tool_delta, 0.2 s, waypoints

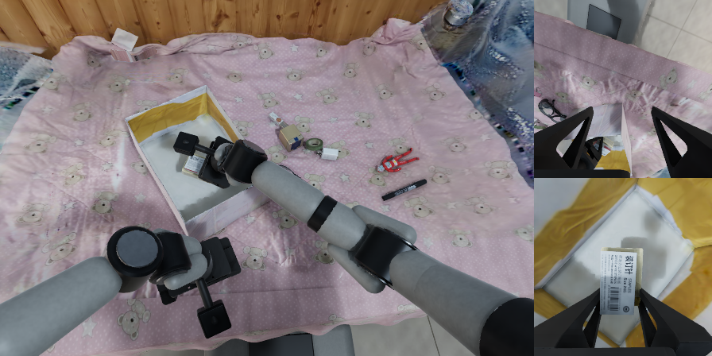R -89 771 392, -39 90 20, 28 -9 96, 47. L -81 674 124, -1 100 -1, -91 -1 -41, 89. Camera 856, 5 90 44, 100 -6 0

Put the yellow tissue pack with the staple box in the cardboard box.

R481495536501500501486 L498500499500500499500
